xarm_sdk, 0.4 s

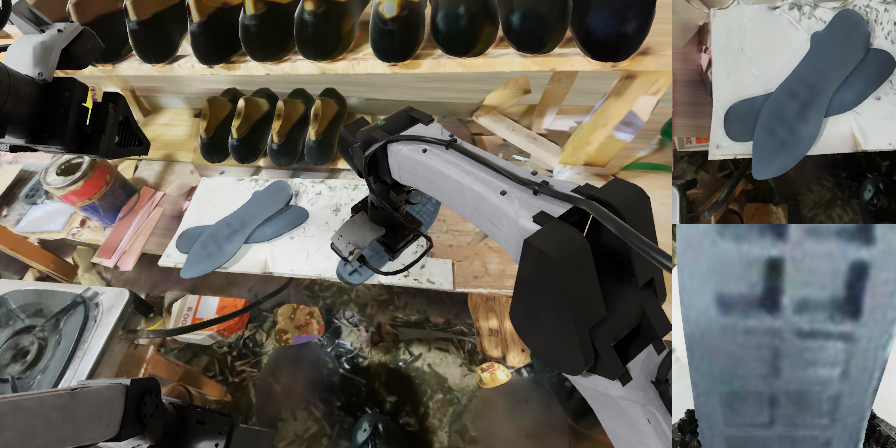R 349 41 25, -3 5 -100, 61 80 2, 59. L 272 357 312, 46 1 -89, 2 -100 0, 94. Camera 42 1 556, 53 21 -82, 21 -97 -11
right.set_servo_cartesian([349.0, 40.8, 24.9, 178.9, -3.0, 142.8])
right.set_gripper_position(536)
left.set_servo_cartesian([271.6, 357.4, 311.7, -179.8, -27.4, 1.0])
left.set_gripper_position(850)

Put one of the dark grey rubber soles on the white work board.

right.set_servo_cartesian([342.5, 35.2, 4.6, 182.7, -3.5, 142.6])
right.set_gripper_position(785)
